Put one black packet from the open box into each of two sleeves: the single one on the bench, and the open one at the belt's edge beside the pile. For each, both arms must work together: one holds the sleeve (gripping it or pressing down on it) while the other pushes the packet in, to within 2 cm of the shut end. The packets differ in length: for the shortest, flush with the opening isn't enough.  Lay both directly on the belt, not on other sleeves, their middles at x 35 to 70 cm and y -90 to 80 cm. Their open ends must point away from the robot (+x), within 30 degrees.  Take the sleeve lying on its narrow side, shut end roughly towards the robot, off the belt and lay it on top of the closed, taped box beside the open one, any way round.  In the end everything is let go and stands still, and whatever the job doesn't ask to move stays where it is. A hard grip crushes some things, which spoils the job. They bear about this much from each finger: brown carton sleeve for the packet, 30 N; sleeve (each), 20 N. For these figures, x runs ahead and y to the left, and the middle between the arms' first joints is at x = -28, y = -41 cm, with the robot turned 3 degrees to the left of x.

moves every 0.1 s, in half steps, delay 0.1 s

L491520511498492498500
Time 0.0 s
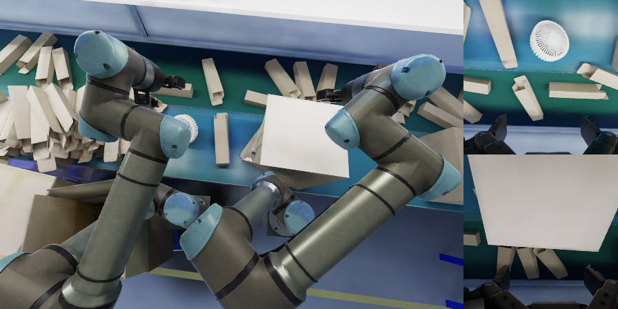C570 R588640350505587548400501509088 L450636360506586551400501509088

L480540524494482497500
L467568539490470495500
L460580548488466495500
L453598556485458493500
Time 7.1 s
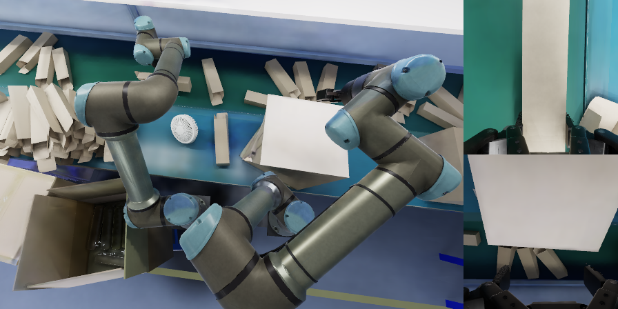C570 R588640350505587548400501509088 L411725439499600492488492401045

L489472465
L484466457
L479456444500498500500
L476452436
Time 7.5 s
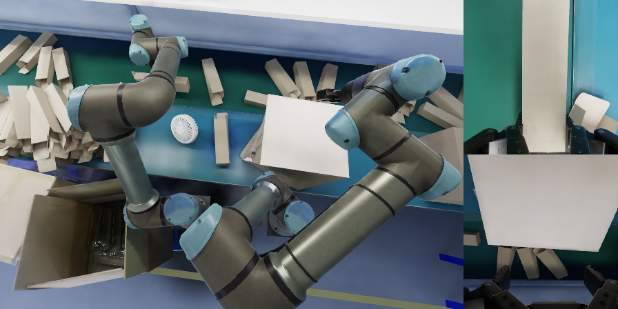C570 R588640350505587548400501509088 L409720435499600493488492401045

L473444424
L471438416498498500500
L465432401
L461428393500496500500
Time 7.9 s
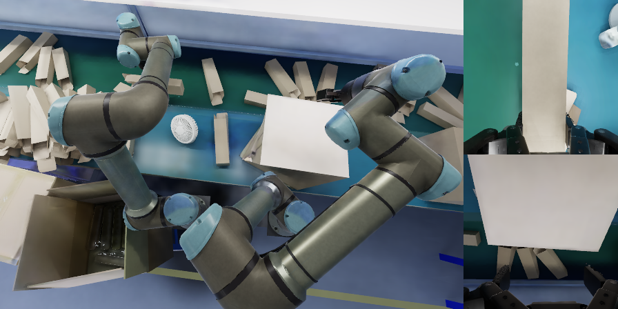C570 R588640350505587548400501509088 L404708420499600493489493401045

L456428383
L453430380500496500500
R480504498496512502500 L453432376
R460508497495524506500 L453432376498496500500
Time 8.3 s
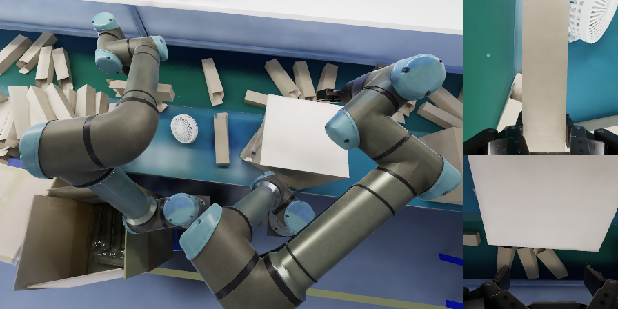C570 R588640350505587548400501509088 L397697402499600493491493401045

R429516496491542511500 L449436376500496500500
R417520495489550513500 L447440376500494498500
R399522493485558513500 L439446375
R395522493485562515500 L435450377498496500500
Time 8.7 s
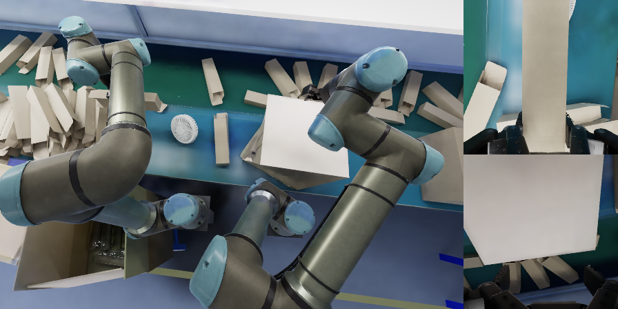C570 R576643349511591540406496535088 L386683376500600493494493400045

R389524494485566515500 L425460378498496500500
R389524494485566515500 L419466380498494500500
R389524492485566515500 L411478381
R389526492485566515500 L408484385500494500500
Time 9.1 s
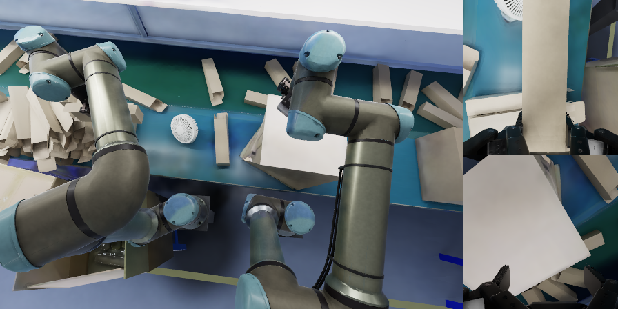C570 R555647347516595525429493570088 L372675354500600493497493400045

R393530493487568517500 L400492388
R395534493489568517500 L398496392500494500500
R401540492495568516500 L395502395498496500500
R403544492497568514500 L393506397498494500500
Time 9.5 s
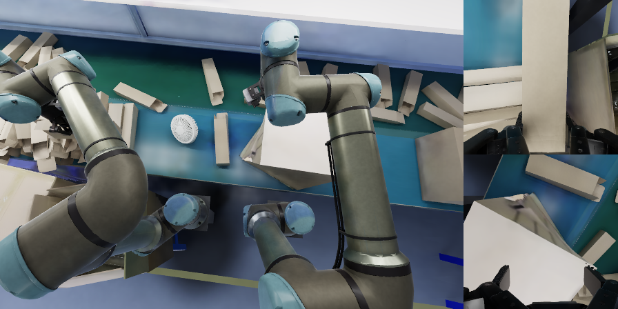C570 R538652346514598513461494592088 L357673336500600493500493400045

R409550496501568514500 L391506399498494498500
R413556495503568514500 L391506399500494498500
R421562495507568513500 L391508399500494498500
R427566494509568511500 L391508399
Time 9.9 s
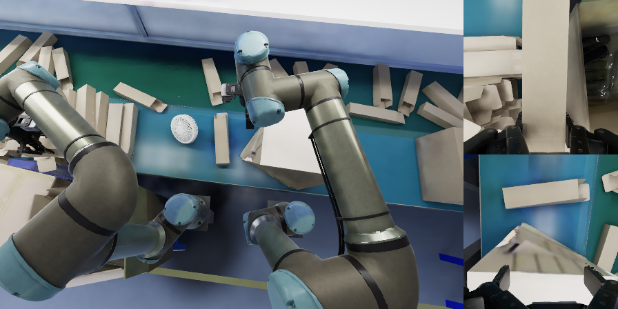C570 R521661345509599508505492600088 L337673318500600493503493400045

R433570496513568509500 L391508399500494500500
R437574495515568507500 L393508397
R441576495517568507500 L393508397500494500500
R441576495517566507500 L391510399500494500500
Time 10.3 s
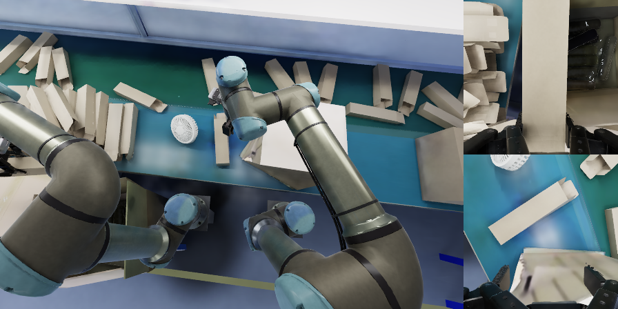C570 R507675344507599513552485584088 L314674297500600493507493400045

R442576497519566506500 L389520403500494500500
R442576497517566507500 L389528405500494500500
R443578495517568507500 L388542411
R443578495517568507500 L386552415502494500500
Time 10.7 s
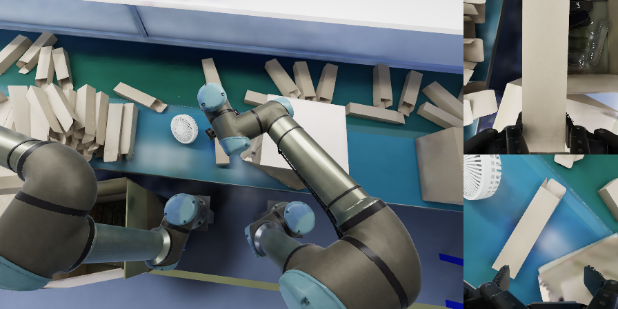C570 R497689344510597520583480553088 L294677279500600494511494401045

R450596500517564507500 L389566427504496502500
R457612508517560507500 L392572435506494501500
R477620516510542503500 L403574446504496502500
R492612521506528501500 L410574452504496502500
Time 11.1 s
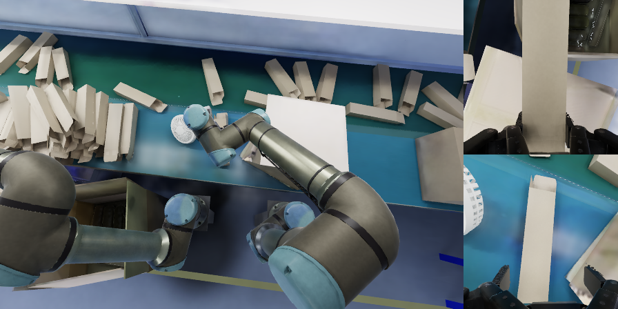C570 R488707344515595526597481514088 L274687266499600496514496401045

R506590520502510500500 L424568460504498502500
R510572517 L433564464504498502500
R507538509 L450562474
R504516504 L462562479502498500500
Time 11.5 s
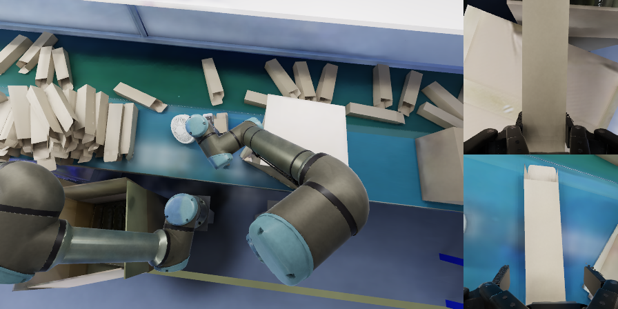C570 R488722348517595526598481506088 L260698259497600499516499401045

L477562488
L485562489
L494562495
L498562496
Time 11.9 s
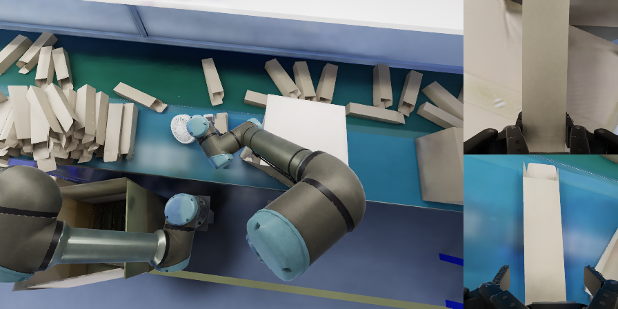C570 R488723348517595526598481506088 L255707257496600499516500401045

L502540500
L502522500
L502508500
L502506500
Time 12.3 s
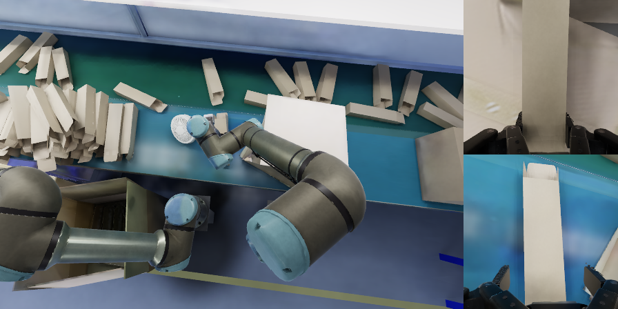C570 R488723348517595526598481506088 L255714256497600499516500401045

L502506500
L502506500
L502506500
L502504500
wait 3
L500500500500500500526
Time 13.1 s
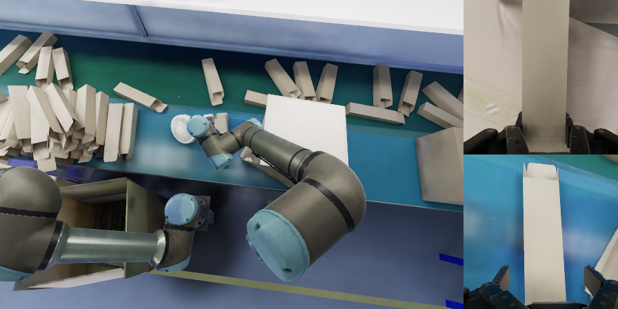C570 R488723348517595526598481506088 L255715256497600499516500401045

L500500500500500500526
L500474500500500500524
L500448500500500500512
L504410498
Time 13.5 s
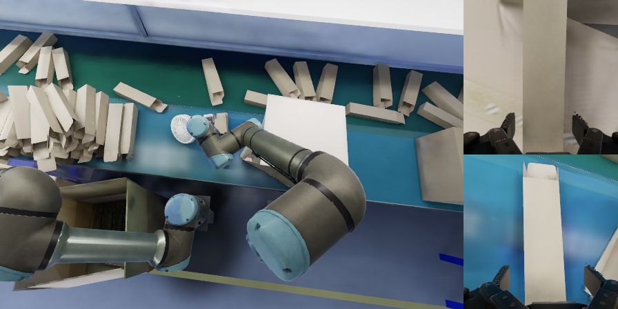C570 R488723348517595526598481506088 L255713256498600499516500401070

L512388495
L556406477498500500500
L599436463496502500500
L632464450494502499500
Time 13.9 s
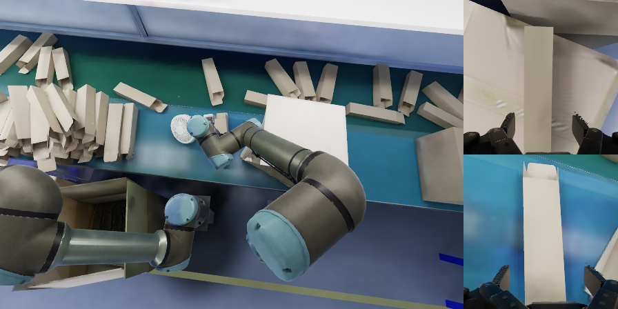C570 R488723348517595526598481506088 L261698254498600499516499401070

L632472450494502499500
L634478450494502499500
L634478450492502499500
L634484450492504499500
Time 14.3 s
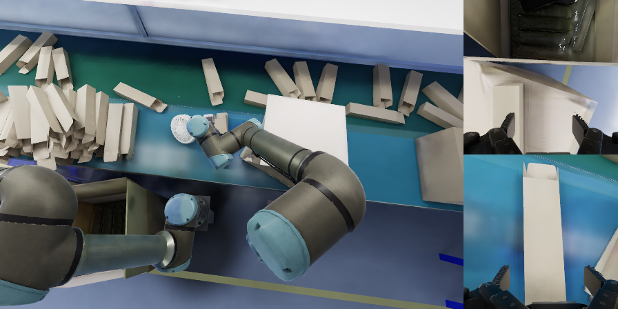C570 R488723348517595526598481506088 L286694245500600495515495401070

L634494448492506499500
L632512450492512499500
L630526451490516501500
L622548453488522501500
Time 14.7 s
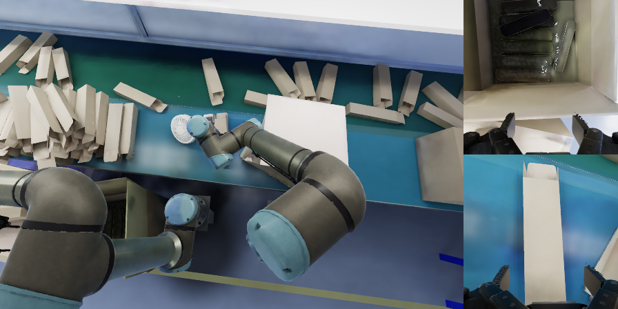C570 R488723348517595526598481506088 L308694237501600490511490401070

L618560454488524501500
L605580455488526501500
L595590456490524501500
L572608456492520501500
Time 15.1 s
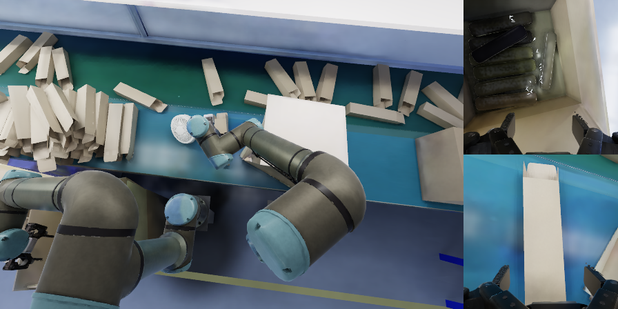C570 R488723348517595526598481506088 L332707228499598482494482402070

L557618457492516501500
L529630459496510502500
L513636465498506502500
L499638466
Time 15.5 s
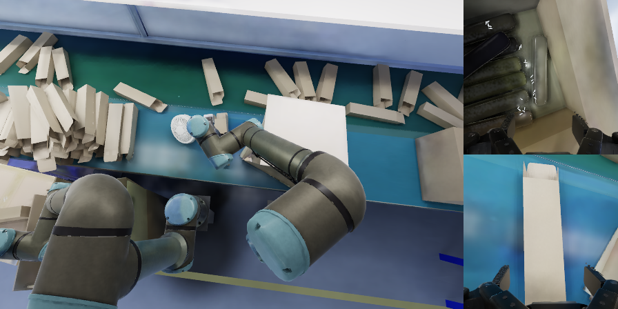C570 R488723348517595526598481506088 L342730220497598478485478404070

L497638468
L495622470
L496608474
L496582482
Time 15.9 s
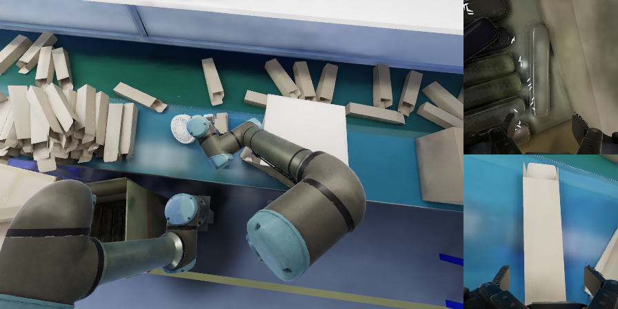C570 R488723348517595526598481506088 L341754214496598478485478404070

L499568484
L499534492
L500514496
L496498500
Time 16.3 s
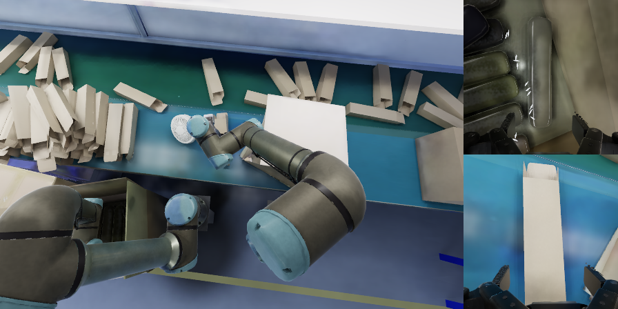C570 R488723348517595526598481506088 L341765212497598478485478404070

L496498500
L496498500
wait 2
R502518504500502500494 L498526496498498500490
R505536510500502500494 L497554492496498500489
R509556513500502500494 L497588486494498499490
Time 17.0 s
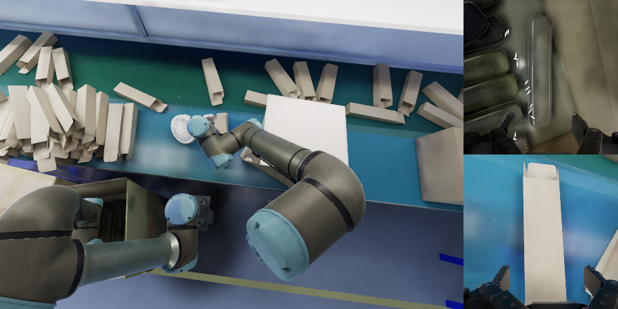C570 R488724348517595526598481506088 L341766212496598478485478404070

R511558513 L497600484494498501500
R511560513 L496596480
R509560513 L498584480
R509554511 L498568480
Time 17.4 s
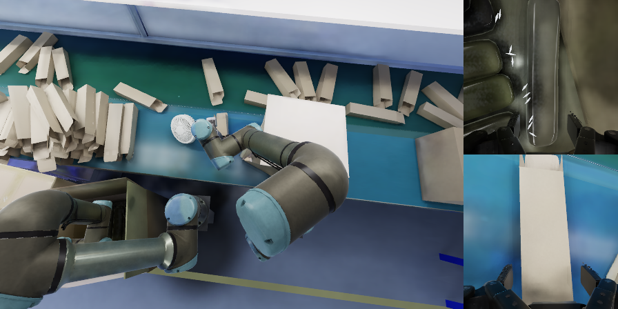C570 R490735351517595526598481505082 L340784209496597475487475404060

R509546509 L501564484
R505526506 L501538490
R502514502 L502516496
hold
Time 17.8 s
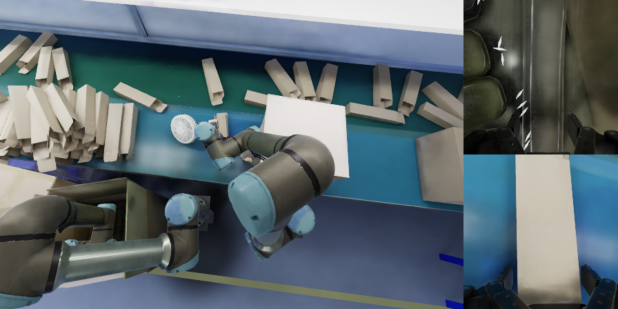C570 R491742352517595526598481505082 L340794206496597475487475404060

hold
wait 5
R500500500498500500487 L500500500500500500460
R500500500498500500487 L500500500500500500460
R500498502500500500487 L500500500500500500460
